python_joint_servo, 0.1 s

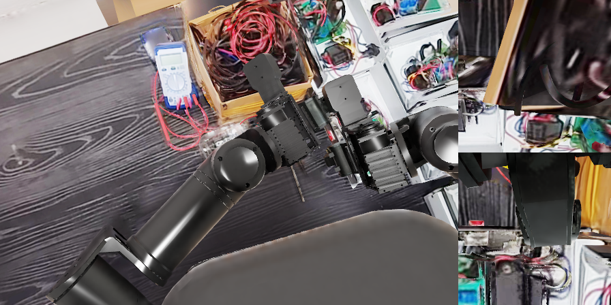R joints 3 -47 28 -120 -101 57 -72, 302 -231 125, 28 -8 -96, 13 -98 12, 24. L joints -23 1 -60 -77 98 15 48, 390 -207 129, 33 -54 -78, 11 -80 60, 34. Camera 158 30 939, 23 -6 -97, -25 -97 0
right.servo_j([0.045, -0.827, 0.483, -2.092, -1.760, 0.999, -1.263])
right.gripper.move(0.024)
left.servo_j([-0.395, 0.014, -1.041, -1.344, 1.705, 0.270, 0.846])
left.gripper.move(0.034)

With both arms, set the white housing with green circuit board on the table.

right.servo_j([0.017, -0.831, 0.530, -2.063, -1.732, 0.976, -1.237])
right.gripper.move(0.017)
left.servo_j([-0.457, 0.012, -1.128, -1.289, 1.765, 0.208, 0.816])
left.gripper.move(0.026)
